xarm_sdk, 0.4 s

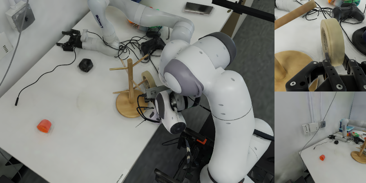R 455 -247 54, 67 -58 -47, -66 -75 -1, 31. Camera 100 451 1261, 29 -45 -84, -84 -54 0
arm.set_servo_cartesian([455.4, -247.5, 53.6, -179.1, -62.3, -42.0])
arm.set_gripper_position(299)

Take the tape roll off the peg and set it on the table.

arm.set_servo_cartesian([454.7, -248.0, 52.8, -179.1, -62.3, -42.0])
arm.set_gripper_position(577)
